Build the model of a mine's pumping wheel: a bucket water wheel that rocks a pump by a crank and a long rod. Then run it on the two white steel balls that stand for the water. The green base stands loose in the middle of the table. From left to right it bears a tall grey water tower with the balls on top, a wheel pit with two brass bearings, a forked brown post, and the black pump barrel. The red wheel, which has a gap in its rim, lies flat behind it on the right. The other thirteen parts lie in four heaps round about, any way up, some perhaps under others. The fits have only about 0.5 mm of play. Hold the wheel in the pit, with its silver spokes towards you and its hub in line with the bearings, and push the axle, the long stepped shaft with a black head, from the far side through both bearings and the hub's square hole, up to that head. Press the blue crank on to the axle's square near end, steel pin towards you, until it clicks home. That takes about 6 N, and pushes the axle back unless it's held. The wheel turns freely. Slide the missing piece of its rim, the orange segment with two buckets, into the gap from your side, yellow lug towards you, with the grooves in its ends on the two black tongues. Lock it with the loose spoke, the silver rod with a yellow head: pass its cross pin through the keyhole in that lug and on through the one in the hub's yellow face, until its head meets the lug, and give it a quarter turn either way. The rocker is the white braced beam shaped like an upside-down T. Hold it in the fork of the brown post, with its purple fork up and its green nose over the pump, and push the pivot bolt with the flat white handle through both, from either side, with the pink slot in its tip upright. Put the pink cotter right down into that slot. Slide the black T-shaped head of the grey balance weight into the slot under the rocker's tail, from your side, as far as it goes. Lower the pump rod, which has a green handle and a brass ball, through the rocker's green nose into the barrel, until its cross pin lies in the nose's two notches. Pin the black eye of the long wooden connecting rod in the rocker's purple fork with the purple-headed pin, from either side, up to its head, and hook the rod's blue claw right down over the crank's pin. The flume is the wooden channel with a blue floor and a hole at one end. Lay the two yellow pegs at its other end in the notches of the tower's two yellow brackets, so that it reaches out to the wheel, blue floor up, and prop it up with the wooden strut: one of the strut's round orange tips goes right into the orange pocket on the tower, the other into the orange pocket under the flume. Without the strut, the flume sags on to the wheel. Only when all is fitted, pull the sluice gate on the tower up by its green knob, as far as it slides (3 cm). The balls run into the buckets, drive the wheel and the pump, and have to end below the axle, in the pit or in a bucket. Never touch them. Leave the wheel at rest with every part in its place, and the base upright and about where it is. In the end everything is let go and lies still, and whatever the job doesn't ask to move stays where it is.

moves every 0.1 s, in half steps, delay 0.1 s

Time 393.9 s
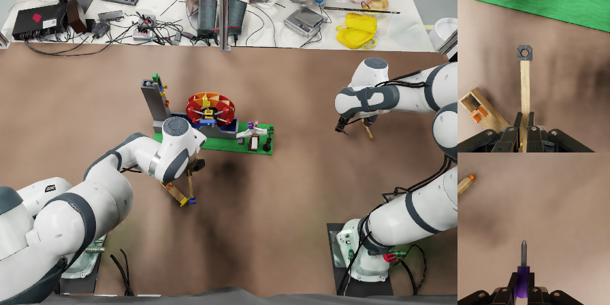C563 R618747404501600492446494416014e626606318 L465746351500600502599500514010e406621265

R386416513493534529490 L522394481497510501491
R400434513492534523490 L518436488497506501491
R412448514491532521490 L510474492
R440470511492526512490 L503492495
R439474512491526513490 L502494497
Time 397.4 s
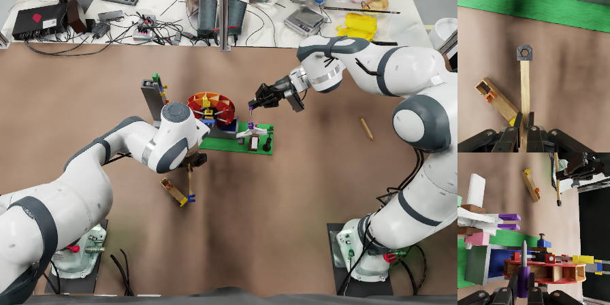C563 R523721411417553481446416500014e612614333 L468730349499600500600500509010e398618262

R508542496491508492490
R510540499493508493490
R510540499494508491490
R510540499494508491490
R511540502494508491490
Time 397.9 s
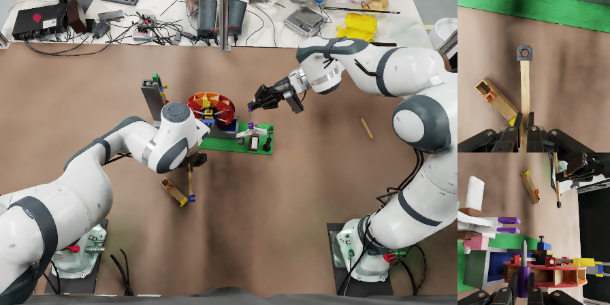C563 R523721410417553480446416501014e612614333 L468730349499600500600501509010e398618262

R508536503494506491490
R505528503494506494490
R499516504
R499508504
R498500503
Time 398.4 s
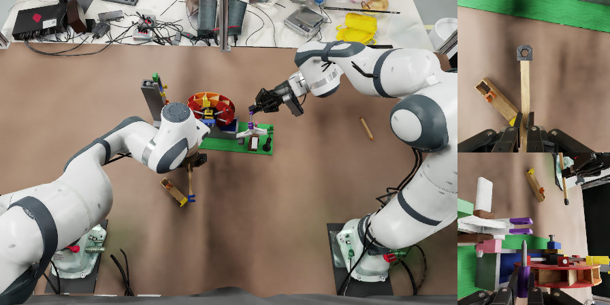C563 R524726409419555481443418505014e611615334 L468730348499600500600501509010e398618262

R499496504
R499494504
R499494504
R499494504
R499496504
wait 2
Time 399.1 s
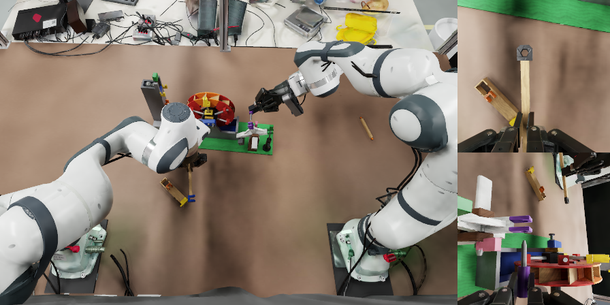C563 R524726410419555482443418506014e611615334 L468730348499600500600501509010e398618262

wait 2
Le498500499
L502494497502504501491e493496500
L500484493502508501491e483490503
L501472488502514504491e472484506
L498460482504518505491e457476510
L497450476503524507491e445466519
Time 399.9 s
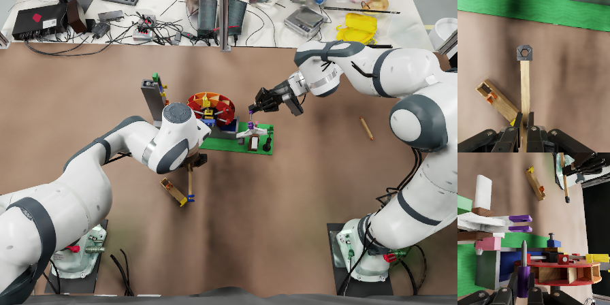C563 R524726410419555482443418506014e611615334 L468729349498600502600502505010e396618262

L494444472502526508491e434458531
L493444471499530509491e427450545
L489446473498530511491e424444565
L485452478497532512491e422438582
L484462485496534514491e425438599
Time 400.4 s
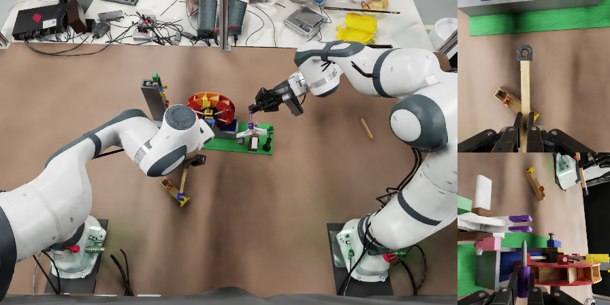C563 R524726410419555482443418506014e611615334 L465717347491599512598510486010e387615261

L482474491496534517491e432440613
L483486501498534521491e442444625
L482498512501536524491e455450633
L485510523503536528491e471458639
L490522534506538530491e488466641
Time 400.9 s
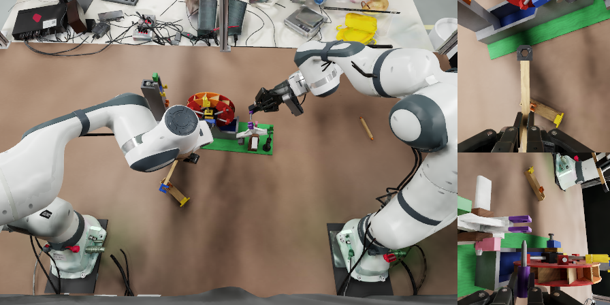C563 R524726410419555481443418506014e611615334 L459706350482596523590525464010e375607272

L495534544510538533491e507474641
L501546553515538536491e524482638
L508556560518540538491e544490632
L516562566523540541491e562500625
L527566568527542542491e578508611
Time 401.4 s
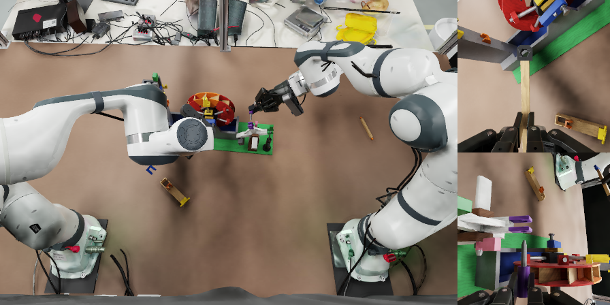C563 R524726410419555481443418506014e611615334 L455705362471586542570549448010e372603290

L537566570532542543491e591514598
L549562571536544543491e600522581
L560558569539546543491e607528566
L571552563542546542491e611532549
L580546557546548540491e614536534
